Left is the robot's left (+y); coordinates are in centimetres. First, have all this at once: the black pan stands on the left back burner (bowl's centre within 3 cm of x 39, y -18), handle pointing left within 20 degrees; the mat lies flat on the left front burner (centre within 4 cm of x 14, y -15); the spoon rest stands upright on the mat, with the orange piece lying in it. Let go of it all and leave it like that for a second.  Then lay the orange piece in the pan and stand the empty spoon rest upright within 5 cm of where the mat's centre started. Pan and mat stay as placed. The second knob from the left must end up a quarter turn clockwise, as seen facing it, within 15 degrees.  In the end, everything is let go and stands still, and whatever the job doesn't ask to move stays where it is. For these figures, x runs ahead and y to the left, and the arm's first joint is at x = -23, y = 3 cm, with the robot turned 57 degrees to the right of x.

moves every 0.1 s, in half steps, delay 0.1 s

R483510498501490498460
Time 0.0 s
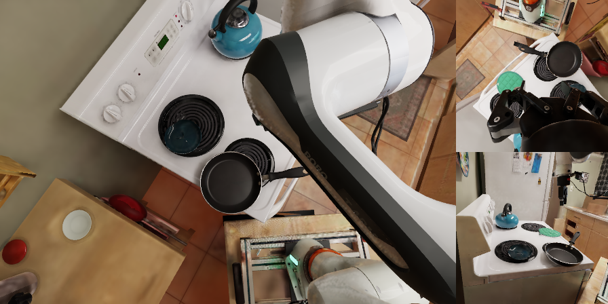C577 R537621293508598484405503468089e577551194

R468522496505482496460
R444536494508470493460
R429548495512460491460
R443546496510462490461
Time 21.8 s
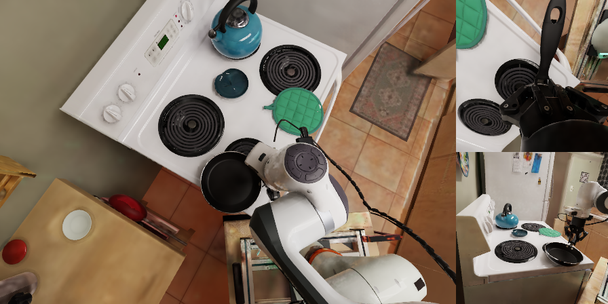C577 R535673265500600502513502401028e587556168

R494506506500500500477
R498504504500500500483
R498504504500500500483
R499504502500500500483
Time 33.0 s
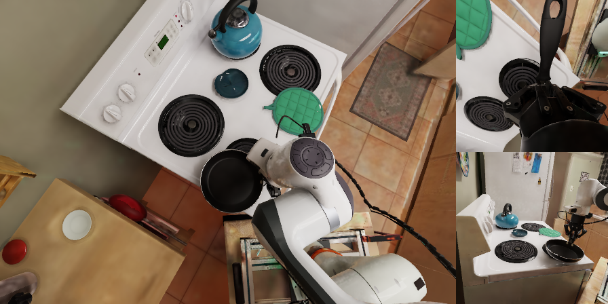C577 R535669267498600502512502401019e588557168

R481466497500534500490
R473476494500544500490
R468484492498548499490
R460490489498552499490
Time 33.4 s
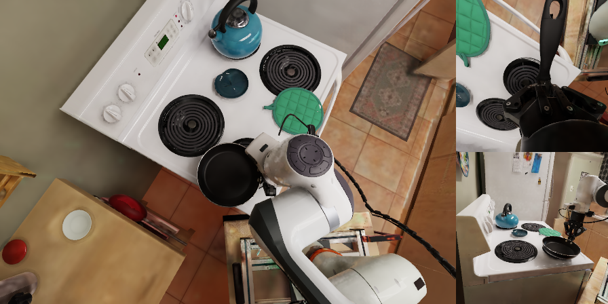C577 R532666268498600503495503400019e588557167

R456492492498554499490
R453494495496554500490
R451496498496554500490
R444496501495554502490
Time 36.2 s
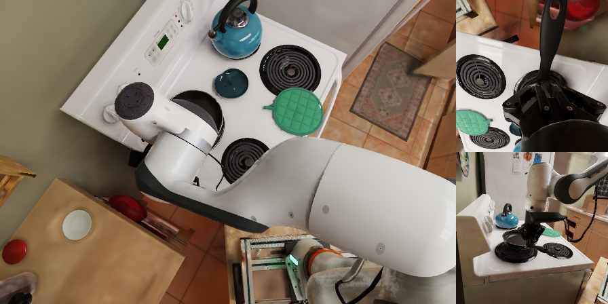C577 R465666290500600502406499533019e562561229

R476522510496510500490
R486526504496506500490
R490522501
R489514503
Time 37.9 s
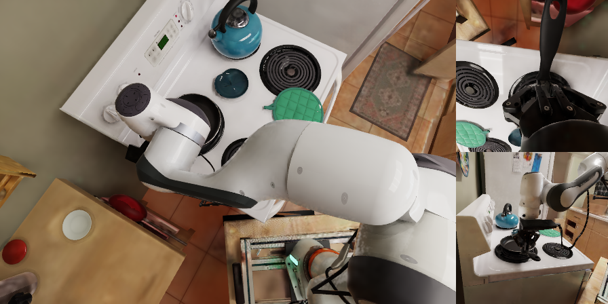C577 R462674292500600500408500539019e559566237

hold
hold
hold
R500496500498500499524
R500494500498500499525
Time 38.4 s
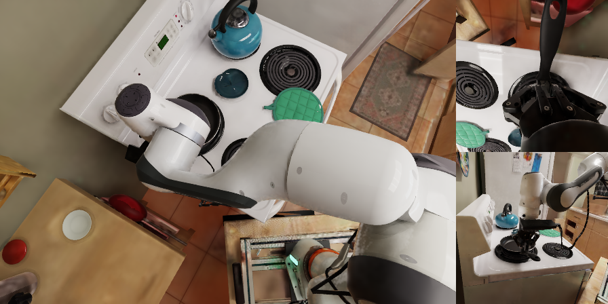C577 R461674292500600500408500539019e559566237

R500468500498500499524
R502446496498500499515
R529424502497502496505
R558408507496502495500
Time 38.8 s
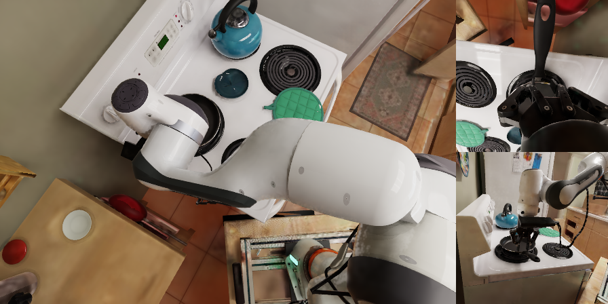C577 R459670293498600501409497540043e560565236

R588428514497502494460
R609454521498502495460
R618484522497502494460
R599504507498500492471
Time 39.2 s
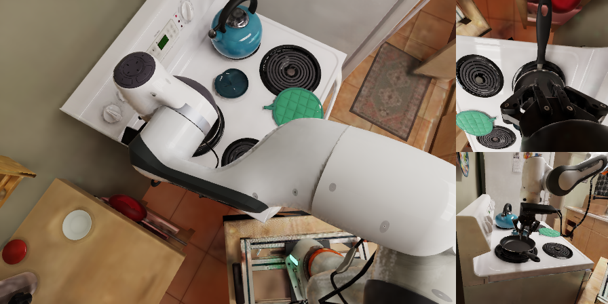C577 R466660299497600501410496543024e563562231

R598510504498500492481
R600510505498502495492
R610508512
R591506509
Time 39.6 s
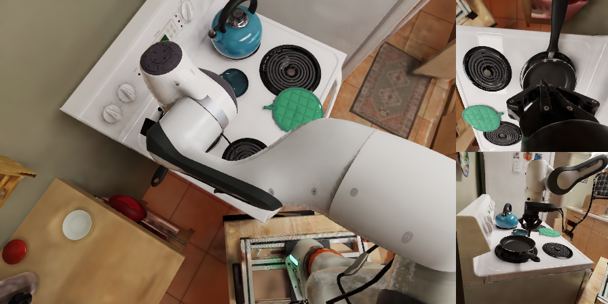C577 R478660303498600500411499545000e566559228

R593508513500502496500
R594508511
R603510516501502498500
R585510508
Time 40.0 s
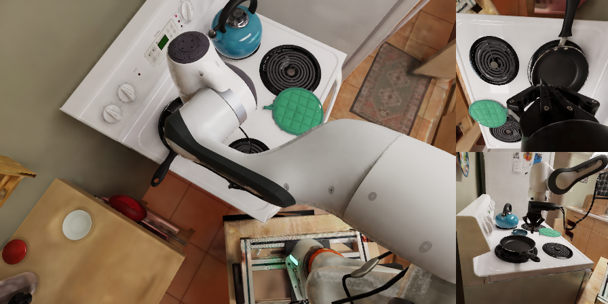C577 R489660307499600500412499547000e568558224

R588510510501502498500
R593510510501502498500
R601510515499502497500
R583508507
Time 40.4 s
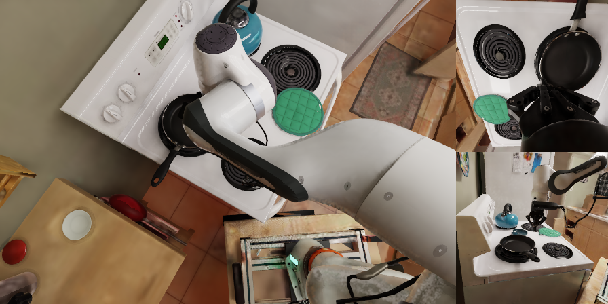C577 R500660312499600500413499550000e569556222

R585510508499502497500
R586510509501502498500
R598510513501502498500
R579510505
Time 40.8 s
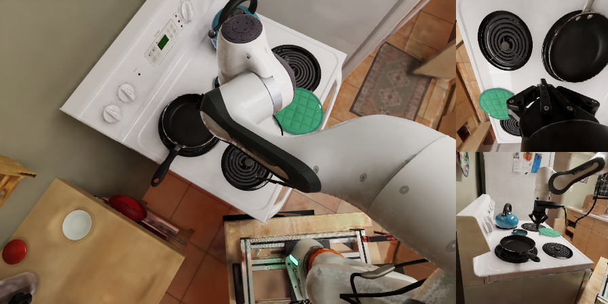C577 R511661317499600500415499552000e571556221

R581510506498502499500
R585510508498502499500
R596510512498502499500
R578510504
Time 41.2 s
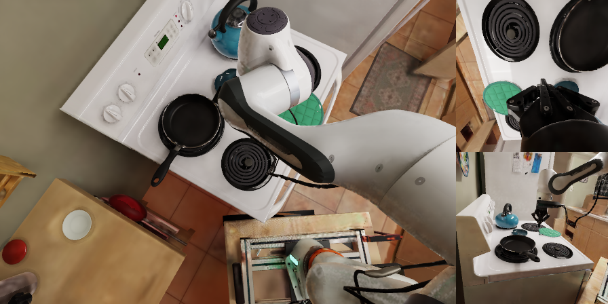C577 R521661322499600500416499554000e572556220

R579512505498502499500
R581512506
R590512511500502500500
R573512504
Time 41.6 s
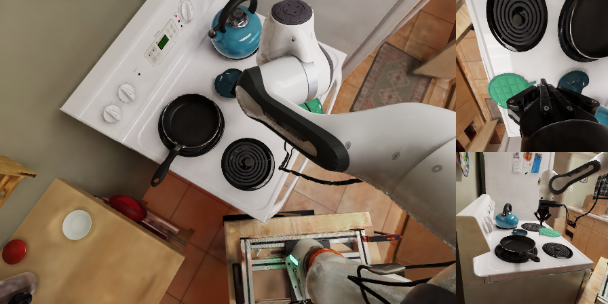C577 R532661326500600500418500557000e574556221

R575512505498502499500
R579514507
R586514513498502499500
R571514507
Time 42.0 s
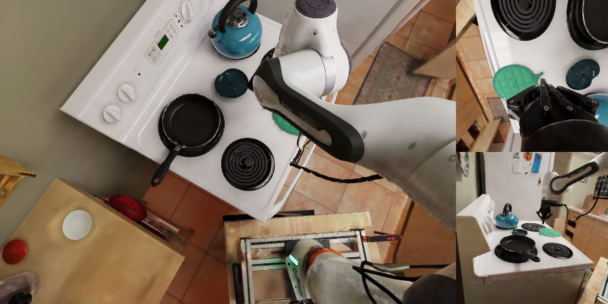C577 R543661330500600501419499559000e576556221

R573514513497500501500
R575516516497500501500
R582516525497502501500
R565516520
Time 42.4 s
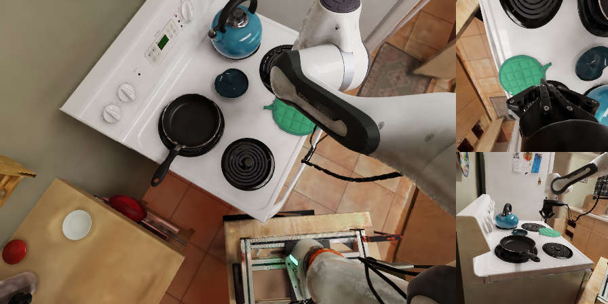C577 R554661334500600501421499561000e578556222

R567516523
R572516526497500501500
R585516533
R569516524
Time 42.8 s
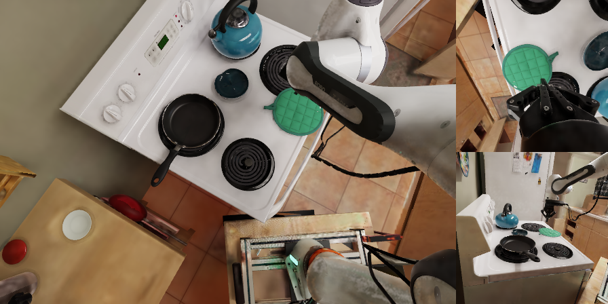C577 R564662338499600502423498564000e580556225

R571522525496500498500
R572528526
R574530527496500498500
R563526523
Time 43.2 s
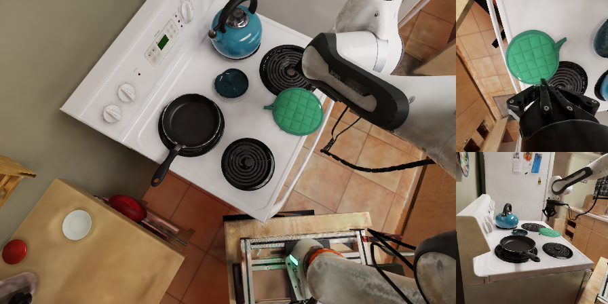C577 R575663342500600502425499566000e583558228

R552534517496498500500
R542538514
R535540510496498498500
R532538508
